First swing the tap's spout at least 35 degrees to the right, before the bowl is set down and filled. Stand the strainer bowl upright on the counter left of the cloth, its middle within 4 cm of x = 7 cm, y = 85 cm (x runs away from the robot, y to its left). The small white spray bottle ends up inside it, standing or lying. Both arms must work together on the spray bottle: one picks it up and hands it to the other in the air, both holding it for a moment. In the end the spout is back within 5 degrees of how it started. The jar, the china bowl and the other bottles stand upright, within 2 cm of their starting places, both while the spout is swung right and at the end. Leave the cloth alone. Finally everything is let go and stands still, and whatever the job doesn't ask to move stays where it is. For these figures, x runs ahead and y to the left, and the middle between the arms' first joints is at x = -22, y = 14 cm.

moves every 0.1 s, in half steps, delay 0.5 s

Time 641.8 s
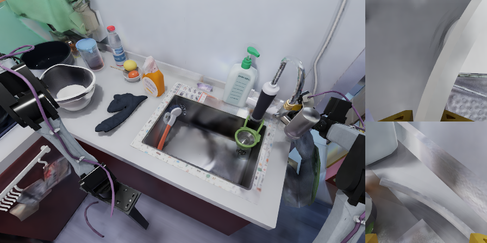C554 R606664381458545579589504545052 L351656393485590541572482567012

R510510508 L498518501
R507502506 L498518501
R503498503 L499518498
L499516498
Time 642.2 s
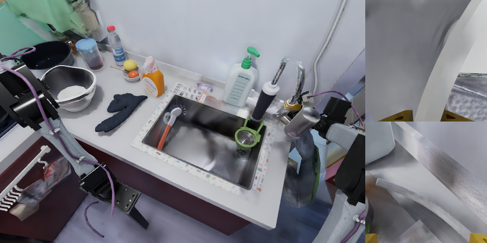C554 R607665381459546579590504544052 L351657393485590541572482567012

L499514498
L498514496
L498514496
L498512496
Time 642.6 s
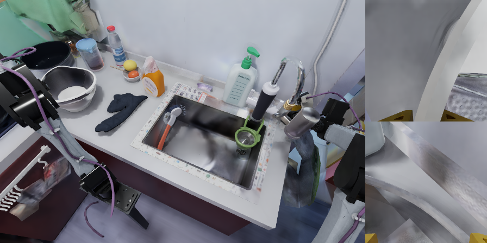C554 R608666383462545580591502542052 L351658393485590541571481567012

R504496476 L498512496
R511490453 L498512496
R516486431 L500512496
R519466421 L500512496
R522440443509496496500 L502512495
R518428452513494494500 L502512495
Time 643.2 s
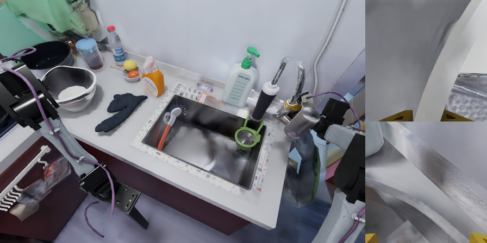C554 R609666383462545581591502542052 L351658393486590541571481567012

R507436453511492495500 L502512495
R501452445505490497500 L502512495
R502460451504492500500 L502512495
R501464453504492500500 L502512495
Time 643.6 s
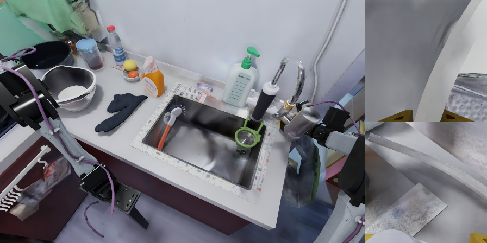C554 R610671374462549579592507540052 L351658394486590541571480567012

R497468455503492501500 L502512495
R495468456503492501500 L502512495
R496466458503494501500 L502512495
R496466458501494502500 L502512495
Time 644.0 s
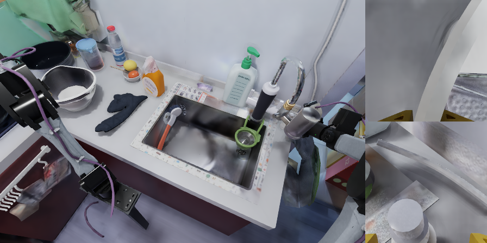C554 R612666370464547580592503540052 L351658394486590541571480567012

R496466458501494502500 L502512495
R497468460501494502500 L502512495
R494470463501494502500 L502512495
R492474468501494502500 L502512495
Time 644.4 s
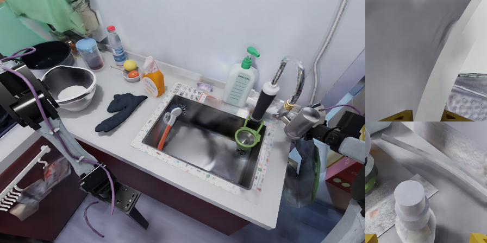C554 R613665367463547580591502540052 L351658394486590541571480567012

R489474472501494502500 L502512495
R490474474502494504500 L502512495
R490474474502494504500 L502512495
R490472474502494504500 L502512495
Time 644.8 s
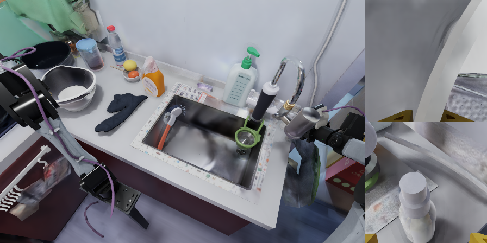C554 R614664364464547581592502540052 L351658394486590541571480567012

R493474479 L502512495
R497482488 L502512495
R497498493 L502512495
R496508495 L502512495
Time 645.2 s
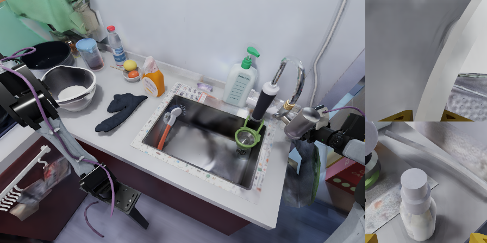C554 R614664364463547580591502540052 L351658394486590541571480567012

R498508496 L502512495
R500506500 L502512495
R501504502 L502512495
R503504501 L502512495
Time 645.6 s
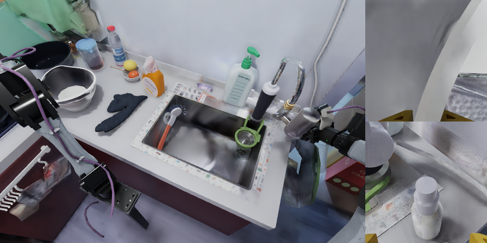C554 R614660361462545581591502542052 L351658394486590541571480567012

R503504501 L502512495
L502512495
L502512495
L502512495
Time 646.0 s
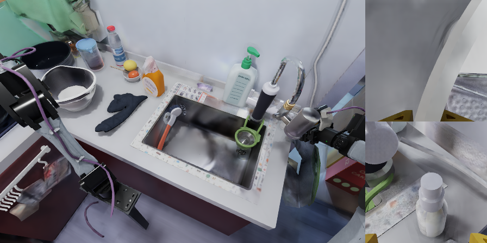C554 R613660360461546580590503543052 L351658394486590541571480567012

L502512495
L502512495
L502512495
L502512495
L502512495
L502512495
L502512495
R495510518 L502512495
R490518535 L502512495
R492518535 L502512495
R491518544 L502512495
R488510550 L502512495
R488504554504502494500 L502512495
R491504546504502494500 L502512495
R494504540503504497500 L502512495
R496504539503504497500 L502512495
R496504539 L502512495
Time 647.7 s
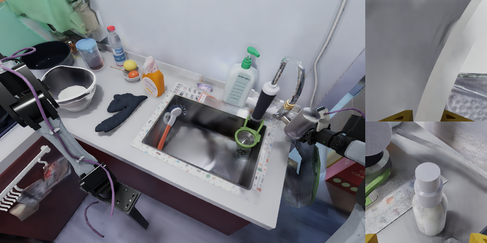C554 R613664362460546579590505543052 L351658394486590541571480567012

R492504539 L502512495
R490506540 L502512495
R492504539 L502512495
R494502534 L502512495
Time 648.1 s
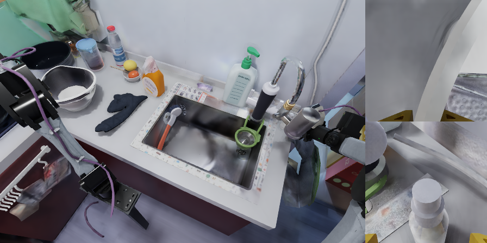C554 R612665366460546579590504543052 L351658394486590541571480567012

R496498528 L502512495
R498496525 L502512495
R497496526 L502512495
R498496525 L502512495
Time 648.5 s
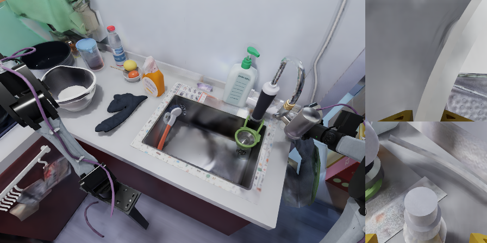C554 R611667369460546579590504543052 L351658394486590541571480567012

R496498520 L502512495
R496500511 L502512495
R500502504 L502512495
L502512495
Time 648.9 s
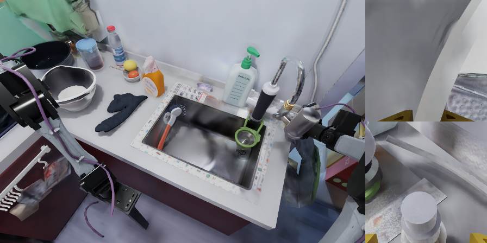C554 R611667370461547579590504543052 L351658394486590541571480567012

L502512495
L502512495
L502512495
L502512495
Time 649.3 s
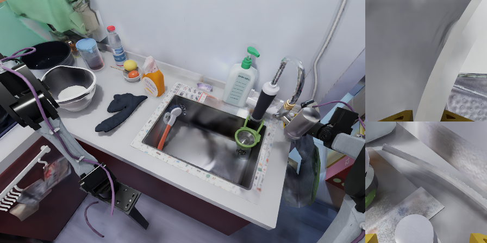C554 R610667372461546580591502542052 L351658394486590541571480567012

R502498499500500500460 L502512495496500500538
R500498500500500500460 L502512495496500500538
R500500500500500500469 L503510492496500500527
R501500497500500500479 L505496491
R499500498500500500480 L505490491
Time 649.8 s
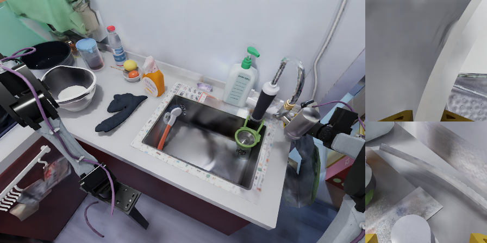C554 R610667372462546580591502542052 L351658394486590541571480567012

R499500498500500500480 L505490491
L506488493
L505486496
L503484497
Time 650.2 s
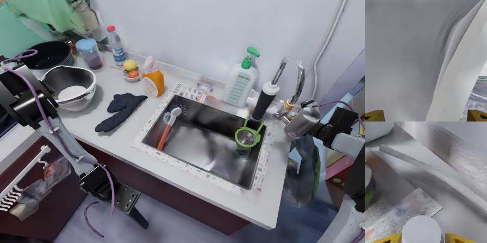C554 R610667373462546580591502542022 L351661394486590540571481568048

L504482498
L502482499
L502486499
L502494499
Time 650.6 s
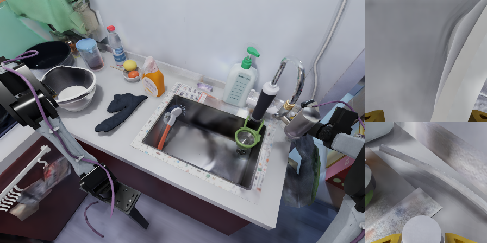C554 R610667373462546580591502542022 L351662393486591539571481568048

hold
L502504499
L501502497
L501502497
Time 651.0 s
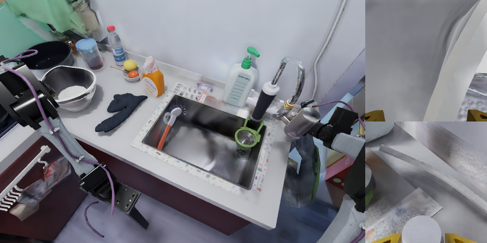C554 R610667373462546580591502542022 L351660393485590540571482568048

hold
hold
hold
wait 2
R508486483 L503476492500500500512
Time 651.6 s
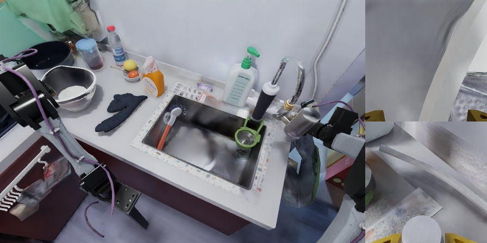C554 R610667373462546580591502542022 L351660393485590540571482568048

R515470466 L505450482500500500512
R519456451 L508422474501500502507
R522442439 L509398472
R523428436 L521394468507508506500
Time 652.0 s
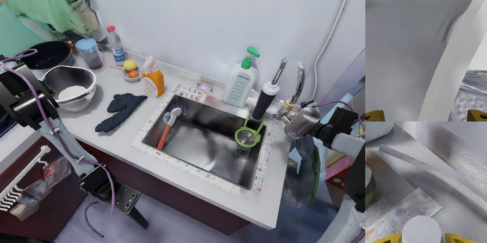C554 R610667373462546580591502542022 L351660393486591540571482568048

R519422432504494500490 L532406463509514505500
R515428427505494502490 L552432465513524505500
R507436424506492504490 L570452470517532503500
R496438425507490506490 L586474476521542502500
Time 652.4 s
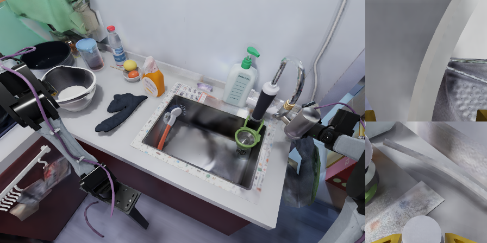C554 R611666369463547580591503541022 L353655391487592538572482567060

R490436425510488507490 L586480487526546503500
R490434425510488507490 L584480496529550506500
R490432425511488506490 L581472504533552509500
R487434424511488506490 L579466510536552512500
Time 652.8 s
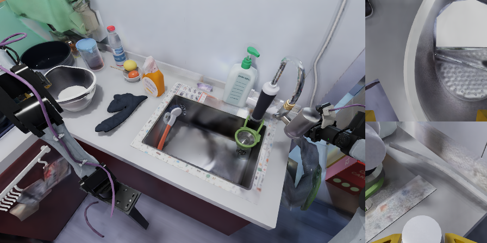C554 R616657360465546582592501539022 L358640386484589543577484561060

R483438424510488507490 L582464511538552511500
R477440422510488508490 L586466509538554511500
R471442423510488508490 L590468509538554511500
R464446422510488508490 L591470506537554509500
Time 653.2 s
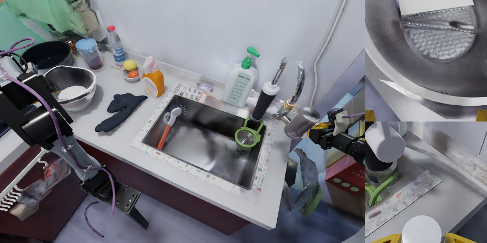C554 R617651350463543582592502540022 L373638379494586551588481543060

R458448423510488508490 L592470504536554507500
R454450424509488509490 L594472503536554506500
R450454424509490511490 L597474499535554504500
R444458427509490511490 L599480494533554500500
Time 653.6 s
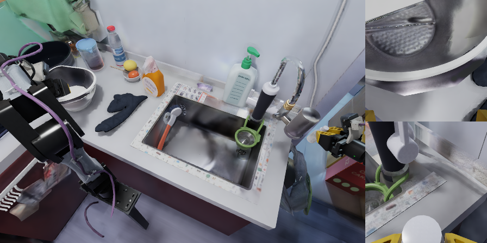C554 R617644340462539584591501541022 L385634377502579562596481520060

R439462429509490511490 L601480489532552498500
R436464433509490511490 L603486484531552495500
R435466435509490509490 L607488479529552491500
R435468435509490511490 L607490475525550488500
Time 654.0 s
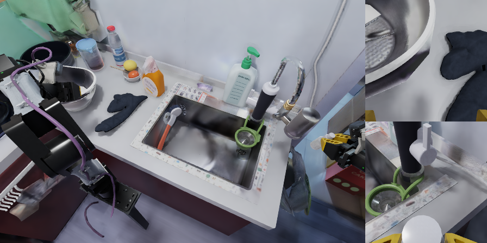C554 R613638330460535585590500543022 L399630375514570570599486494060

R436470437509492511490 L608492472525550486500
R432472439508492512490 L607492470524548485500
R429472442508492512490 L606494467523548483500
R426472448507490515490 L605496465522546481500
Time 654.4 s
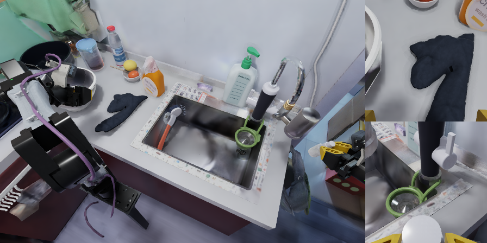C554 R606634320458531585590500544022 L412628372529562573595493469060

R422476455506490517490 L604496463521546479500
R418478465504488518490 L603498461519546478500
R413478474503488516490 L601496460518544476500
R413474487506488513490 L598498459517542475500
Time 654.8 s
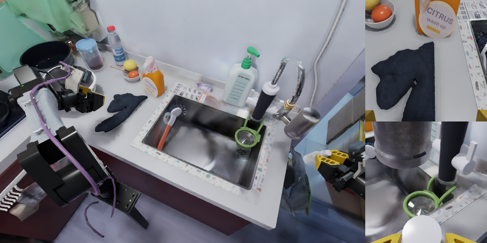C554 R597631312457527586589497545022 L426627368545554571585497448060

R420476497505490511490 L595498458517542475500
R429480509504494509490 L592496462520540476500
R438482518503498507490 L588494466520540476500
R444484526505500506490 L586492467517538475500
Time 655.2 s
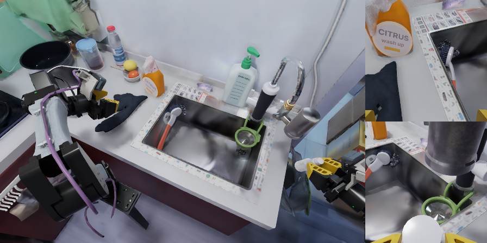C554 R587629306454523586588499547022 L440627364562546564571501430060

R447482533506502504490 L585490470516538473500
R451480542508504503490 L583490470514536474500
R454480548508504503490 L581490471514536474500
R457484551508506503490 L580486474514536474500
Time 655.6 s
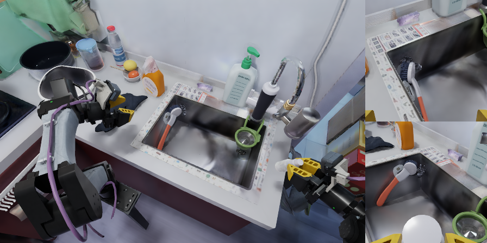C554 R571627305445519582583501555022 L455630356577538551555502416060

R458484552508506503490 L582484473515536475500
R458482552510506502490 L582484473516536477500
R456474553513506500490 L579482475517534479500
R454468554516504501490 L577488480517530479500
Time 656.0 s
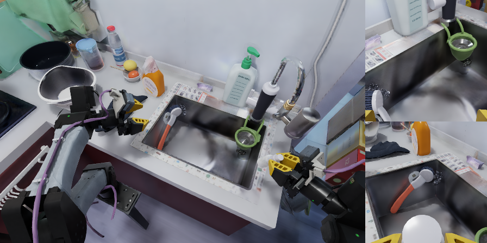C554 R559627308440517578579502561022 L469632349589528537537505407060

R455460556518504501490 L573492482515526480500
R473448546519506502490 L551488492515516484500
R476438544521506503490 L544482495517512484500
R477438541521504503490 L541482494517512484500
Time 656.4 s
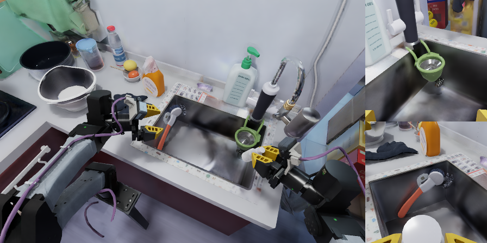C554 R551629314437518576578505563022 L482632343596519519518509402060

R473446541519502502490 L542490487513514485500
R477452535517502503490 L534496489508512490500
R481452531517502503490 L525494493507508490500
R483450530517502503490 L521490493508506490500
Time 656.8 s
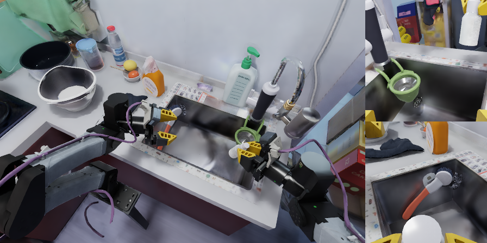C554 R542633320436520574576506565022 L494634338599512500499512401060

R485450529517502503490 L520494495505506491500
R484450527517502503490 L520494495505506491500
R485452525515502504490 L518496496503506492500
R485454525515502504490 L518494496503506492500
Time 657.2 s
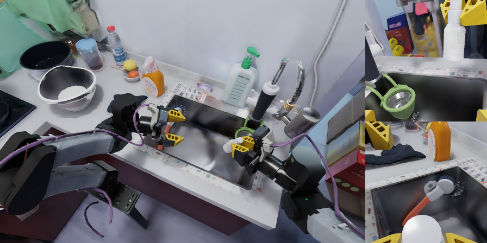C554 R538632324435518573575505566022 L501634336599508492491518402060

R488454526515502504490 L516492497503504492500
R490456522514502502490 L511490499504502494500
R494454520514502502490 L507488501502500495500
R497454517514502502490 L504490505
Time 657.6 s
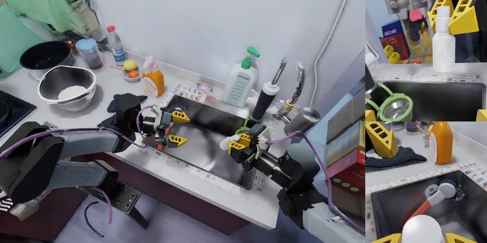C554 R535631326434517573575504566022 L504634334599505488487521403060

R496456515512502503490 L504490505
R496458515512504503490 L504490505
R496458515512502503490 L504490505
R497464512512502501490 L504492505
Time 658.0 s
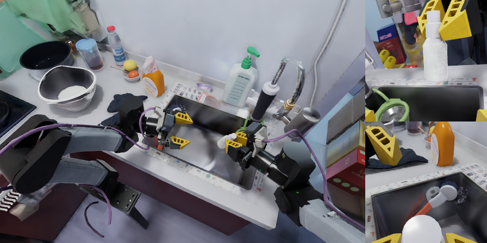C554 R534631327434517573574504567022 L506634333599504485484522404060

R502478508507502501490 L502494504
R502492504 L502496504
hold
hold
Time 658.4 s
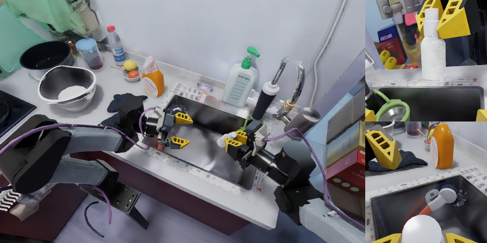C554 R533629328434515573574503567022 L506634333599504485484523404060

hold
hold
L523502498
L547504496
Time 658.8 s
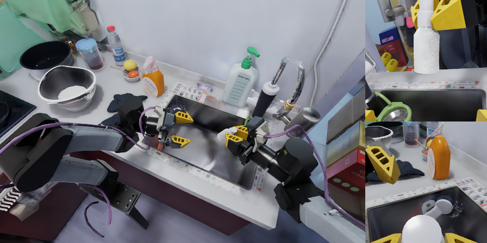C554 R533626329434511574575501566022 L506633333599503485485523404060

L564506495
L568504499504494498500
L568500504505492496500
L568498504505492496500
L545494508505492496500
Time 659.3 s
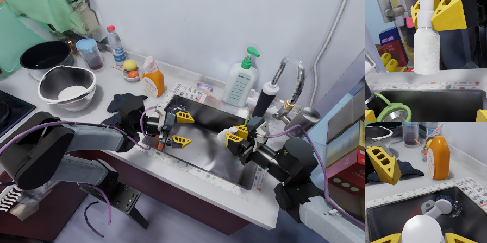C554 R533626329434511575575501566022 L508633333599503484484522404060

L539492508505492496500
L536492506505492496500
L540498501
L529500502
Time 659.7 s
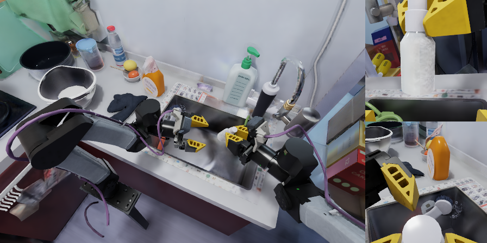C554 R533625329434511575575501566022 L520635331598504482482522404060

L523498503
L519496502
L520496500
L520498500
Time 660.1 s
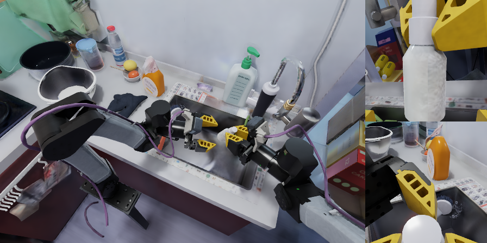C554 R533625329434511575575501566022 L527635331599503484484523404060

L520498500
L520498500
L515498500
L509500500
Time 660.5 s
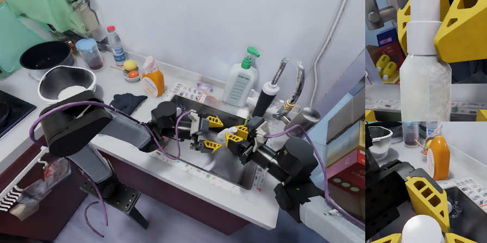C554 R533625329434511575575501566022 L531635330599503485485523404060

hold
hold
hold
hold
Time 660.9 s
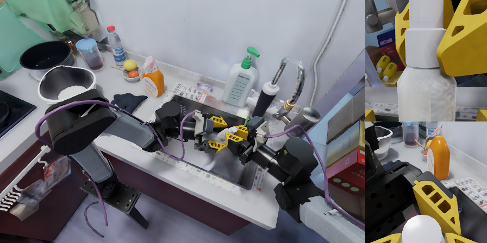C554 R533625329434511575575501566022 L534635330599503486485524404060

L500498500500500500460
L500498500500500500460
L500498500500500500460
L501498502500500500470
